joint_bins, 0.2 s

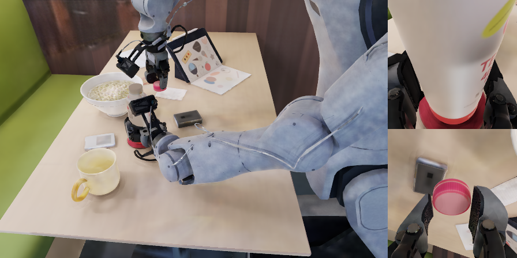R joints 33 -70 -63 -82 34 -4 48, 457 -222 142, -1 -1 -100, 65 -76 0, 40. L joints 55 -102 -63 -29 101 -20 30, 509 -126 63, 62 -78 -10, -79 -62 0, 67. Camera 297 596 591, 5 -80 -60, -100 -6 0

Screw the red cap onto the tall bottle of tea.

128 124 133 138 115 102 136 0 128 128 128 128 128 128 128 57
